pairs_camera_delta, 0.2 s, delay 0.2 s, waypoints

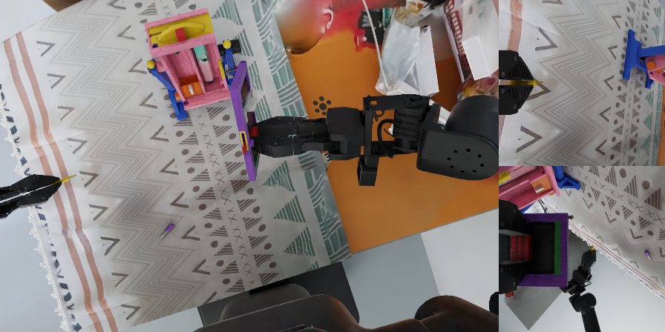R 17 -52 589, -98 3 21, -14 66 -73, 32. L -447 41 748, 63 -32 71, 45 90 1, 6. Camera 808, 1 1 -100

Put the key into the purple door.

R: position x=+0 y=+1 z=-1 grip=-32 | L: position x=+39 y=-6 z=-20 rotation rx=+4.8 ry=+1.6 rz=+2.9 grip=-6
